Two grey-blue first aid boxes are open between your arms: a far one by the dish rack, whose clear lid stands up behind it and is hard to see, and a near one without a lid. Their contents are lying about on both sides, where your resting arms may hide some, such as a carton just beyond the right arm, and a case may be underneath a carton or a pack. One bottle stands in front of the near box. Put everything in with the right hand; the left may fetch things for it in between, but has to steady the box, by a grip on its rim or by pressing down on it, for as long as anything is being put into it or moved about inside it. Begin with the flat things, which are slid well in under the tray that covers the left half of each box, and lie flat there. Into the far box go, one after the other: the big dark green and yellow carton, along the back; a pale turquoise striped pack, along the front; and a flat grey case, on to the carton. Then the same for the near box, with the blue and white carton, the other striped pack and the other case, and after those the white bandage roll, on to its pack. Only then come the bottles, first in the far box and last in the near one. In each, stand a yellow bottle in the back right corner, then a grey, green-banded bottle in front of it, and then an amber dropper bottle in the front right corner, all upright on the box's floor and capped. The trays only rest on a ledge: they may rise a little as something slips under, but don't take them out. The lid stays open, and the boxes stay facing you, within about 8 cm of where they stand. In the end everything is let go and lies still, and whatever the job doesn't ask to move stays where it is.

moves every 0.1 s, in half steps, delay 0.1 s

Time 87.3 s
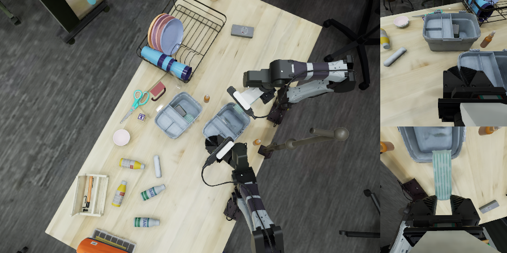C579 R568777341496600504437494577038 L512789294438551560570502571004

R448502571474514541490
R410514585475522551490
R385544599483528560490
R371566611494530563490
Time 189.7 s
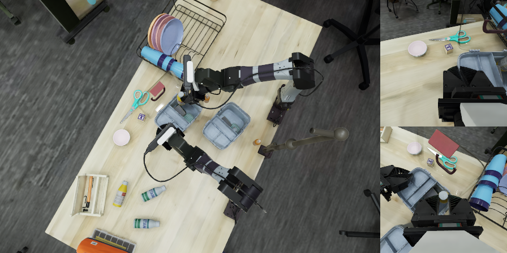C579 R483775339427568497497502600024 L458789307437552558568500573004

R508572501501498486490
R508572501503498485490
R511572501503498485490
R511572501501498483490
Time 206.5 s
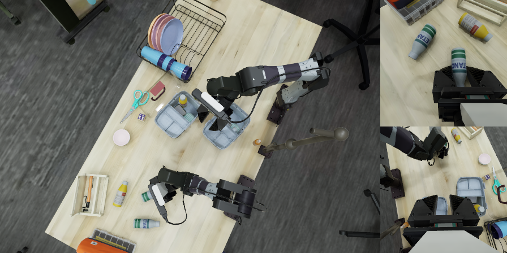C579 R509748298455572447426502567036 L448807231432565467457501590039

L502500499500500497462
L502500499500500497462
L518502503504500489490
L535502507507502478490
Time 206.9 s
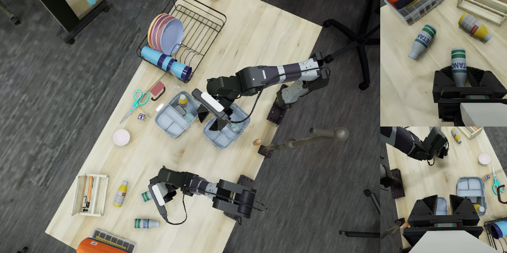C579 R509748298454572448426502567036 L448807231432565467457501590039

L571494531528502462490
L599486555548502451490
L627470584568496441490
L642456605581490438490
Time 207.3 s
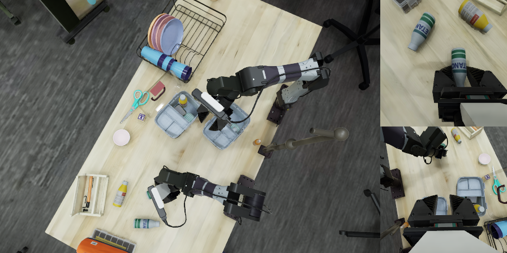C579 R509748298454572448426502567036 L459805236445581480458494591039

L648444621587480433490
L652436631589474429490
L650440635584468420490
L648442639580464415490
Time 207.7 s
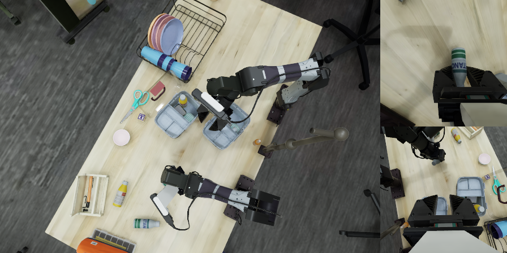C579 R509748298454572448426502567036 L474798250469595509446474580039

L641450634572462412490
L633458631565460410490
L615472612551466415490
L599478600543470421490
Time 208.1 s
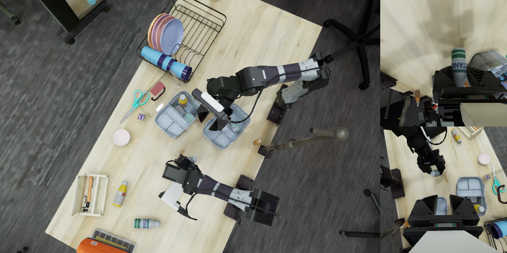C579 R509748298454572448426502567036 L495794270506591541422479559039

L576484582533474435490
L561490571530476443490
L550498549520484456490
L546506529511490464490
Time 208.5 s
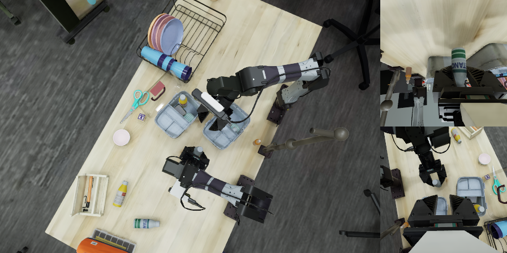C579 R509748298454572448426502567036 L502794279521582552413492548039

L537500518506496476490
L529494515505498485490
L525490513505500488490
L523490512505500488490
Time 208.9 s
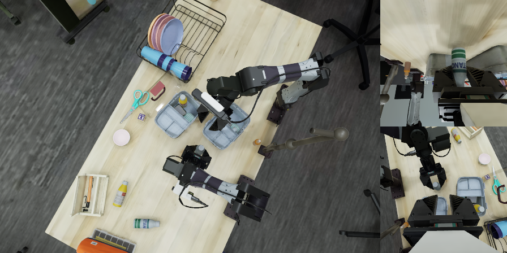C579 R509748298454572448426502567036 L504796280526580554411498546039

L522490510505500488490
L522490510505500488490
L521490509504500489490
L517494504502500490490
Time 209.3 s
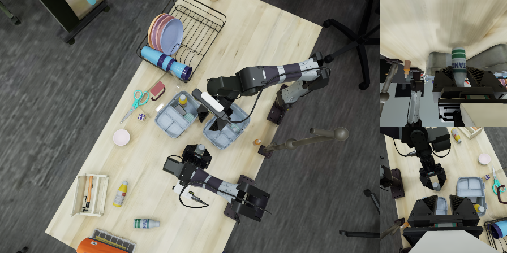C579 R509748298454572448426502567036 L505795281528578556411499546039

L511496501500500494490
L504498499
hold
hold
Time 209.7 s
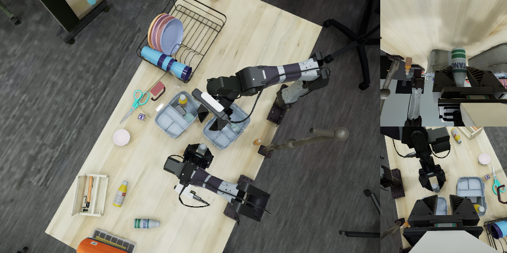C579 R509748298454572448426502567036 L507795282530577556411502546039

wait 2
L493508504501500504490
L487516506502500506490
L488528505502500506490
L493538504
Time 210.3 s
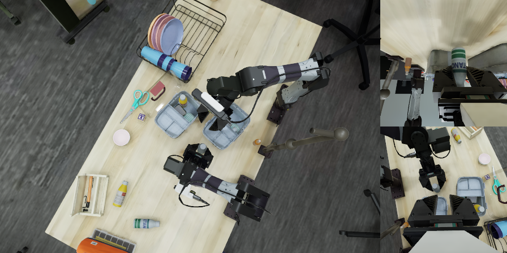C579 R509748298454572448426502567036 L507796282530577557411501546039

L500534500501500502490
L502526499500500500490
L497514500
L496508501
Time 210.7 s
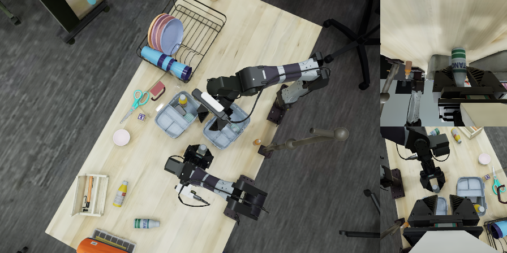C579 R509748298454572448426502567036 L508800281531577556411503546039

L496506501
L496504501
L497504500
L497504500
L497504500
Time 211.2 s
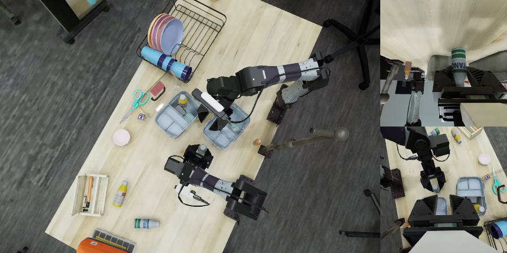C579 R509748298454572448426502567036 L507801282530577556411502546039

L498504501
hold
hold
hold
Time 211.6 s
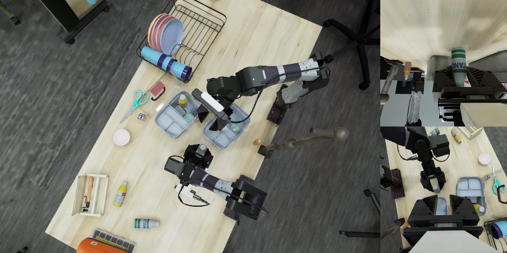C579 R509748298454572448426502567036 L507801282530577557411501546039

hold
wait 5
R500500500500500500530 L499502498498500501518
R500500500500500500530 L499502498498500501518
R500500500500500500516 L499502498498500501516
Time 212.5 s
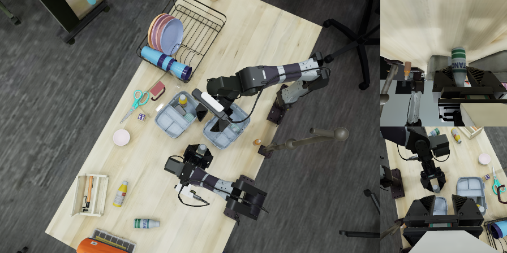C579 R509748298454572448426502567057 L507801282530577557411501546047

hold
L502500496
L503500497
L512484490496500493500
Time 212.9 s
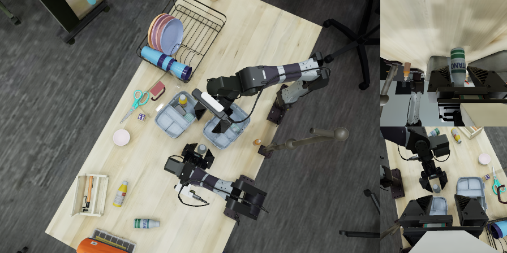C579 R509748298454572448426502567065 L507801282530577557411501546055

L521470482494502490500
L519440476495502488500
L509412477498504494500
R493504495500502503500 L498388476
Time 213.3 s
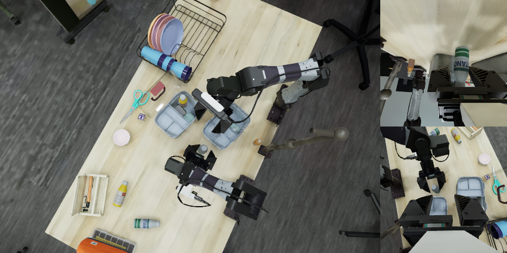C579 R509748298454572448426502567065 L509798280535577554412507546055

R485508489500504506500 L496378474
R479528473499504508500 L476398484504510517500
R476540457498504513500 L454420495506518534500
R484558445498504510500 L435450511506534556500
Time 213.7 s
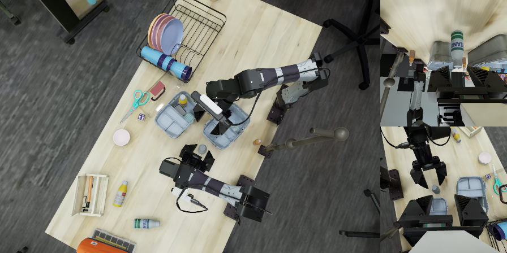C579 R508752296454572448427502568065 L505783279532577555412502548055

R490560443498504510500 L422466522504544573500
R494548447498502510500 L415478533503556584500
R495540454498502510500 L407480542503564592500
R494524468497500508500 L400476546504566600500
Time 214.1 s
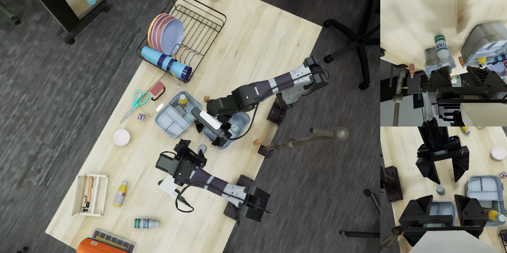C579 R510768287456574449426503567065 L495778283516585550431473568055

R497518479500500506500 L394474549502566604500
R494504487 L391470551500566608500
R494498490 L388462554499564609500
R493496492 L388458554497562613500
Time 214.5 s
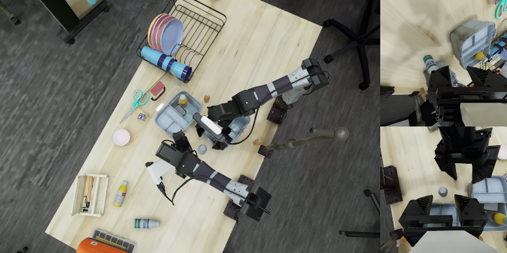C579 R511771285456574449426502567065 L485778289498588548467454582055

R496496495 L390454552495562615500
R496498495 L392452553494558619500
R499498496 L389438555495556623500
L392430555495550623500
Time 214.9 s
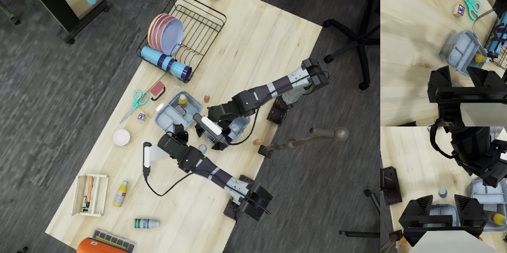C579 R510770284455573449426501567065 L473779297472582549522455587055

L393424557495546623500
L404426553497538613500
L414430550498532605500
L423438542500524592500
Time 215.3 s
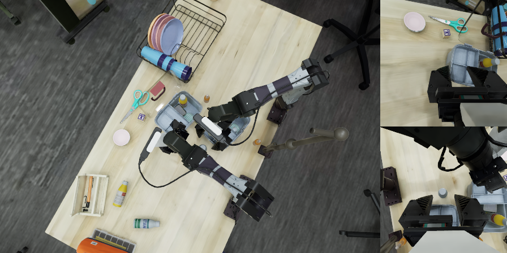C579 R510770284454573449426501567065 L466780302453571553554475581055

L430448539499520582500
L450470527500512558500
L469486519500508537500
L476476515504504526500
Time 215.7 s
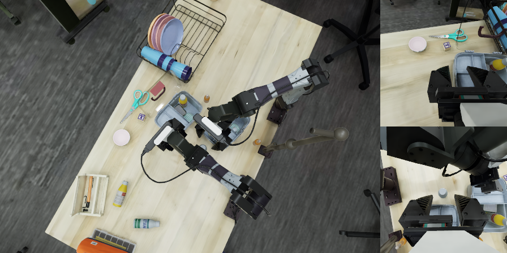C579 R510770284454573449426501567065 L461782305442560556566494575055

L475464514507502523500
L476458515508502522500
L478460514508500519500
L479462513507500518500
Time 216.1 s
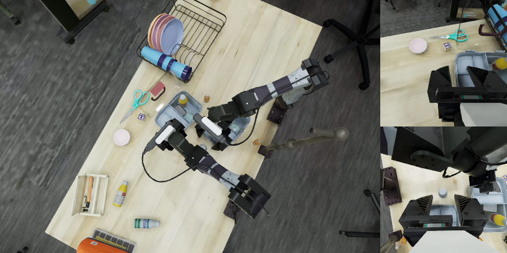C579 R510770284454573449426501567065 L461783306441558556567498574055

L481464511507500518500
L482468510507500515500
L487474509505500512500
L492482507504500507500
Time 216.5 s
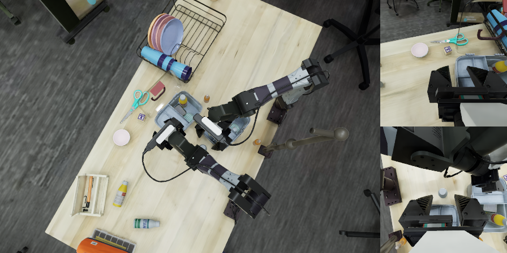C579 R510770284454573449426501567065 L459780307438554557567500574055

L495490504
L498494501
hold
hold
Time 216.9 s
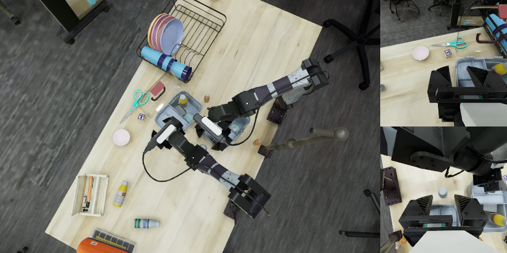C579 R510770284454573449426501567065 L458778307436552558567501574055

hold
R489504493497500503500 L495504504503500503474
R480508488495502507500 L489506509507500508474
R473526478495500507500 L490532506505500506486
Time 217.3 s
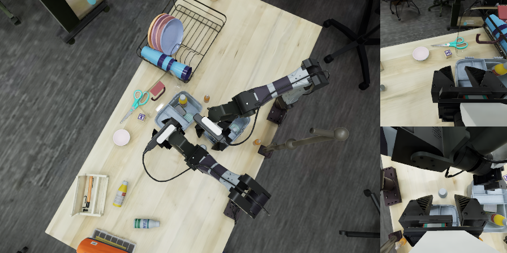C579 R510770284454572449426501567065 L458778308436550558567501574037

R470544471495500507500 L496560501
R477558473 L503564495499500496500
R483562480500500503500 L505554493498500494500
R491548489500500500500 L502522499
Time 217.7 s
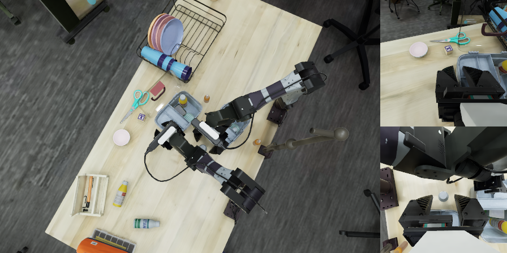C579 R508779280454572447426502567065 L458788307437552557567501574030

R493534495500500500500 L500504503
R493516498
R493506498 L500504500
R492502497 L502506499
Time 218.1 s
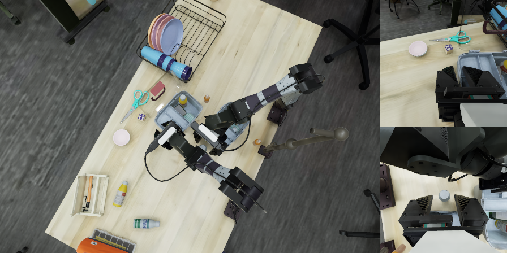C579 R508785280455573448425502567065 L458789307436551558567501574030

R493502498 L502508499
R494502500 L503508497
R496504498 L502506499
R496504498 L503504500
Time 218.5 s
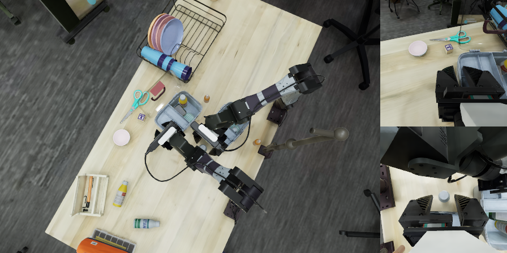C579 R508785280455572448425502567065 L458789307436551558567501574030

hold
hold
hold
hold
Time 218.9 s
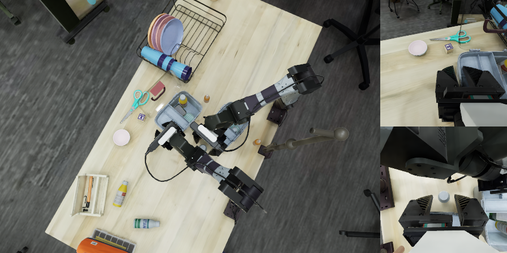C579 R507785279455572448426502567065 L458789307436552557567501574030

hold
R500498500500500500460 L500500500500500500470
R500498500500500500460 L500500500500500500470
R500498500500500500460 L500500500500500500489
R500498500500500500474
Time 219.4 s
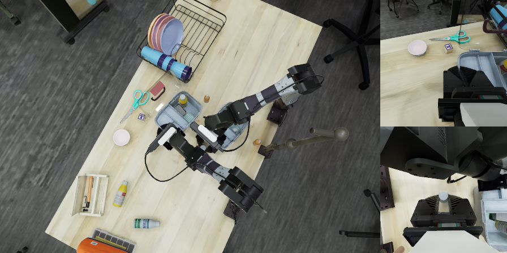C579 R507785279455572448426502567025 L458789307437552558567500574004

R500498500500500500476
R500498500500500500477
R500498500500500500477
R509488508503502495490
R519478516505504488490
R518440530508512485490
R514402541508518485490
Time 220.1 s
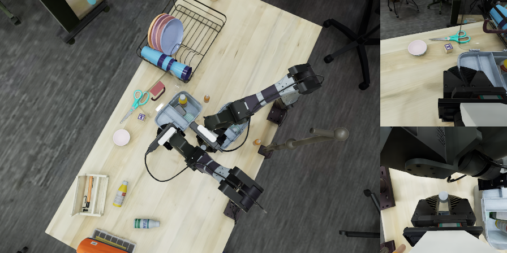C579 R508785280457575449426503567024 L458789307437552558567500574004

R500358558505528493490
R490328569501534502490
R486328591501540504490
R486342604503546503490
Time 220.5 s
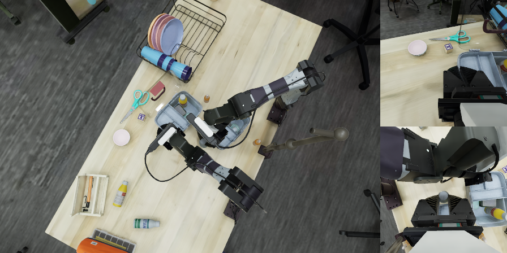C579 R506766286454577456435504576024 L458789307437552558567500574004

R486364620503552500490
R484378629503558500490
R474402633501560504490
R464424631499558511490
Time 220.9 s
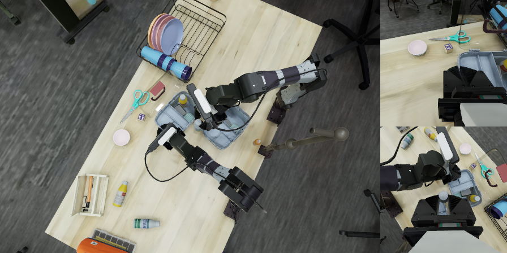C579 R500743303441575470457502590024 L458789307437552558567500574004

R458472617499554511490
R456502606499548514490
R457534585499540517490
R462556569497534518490
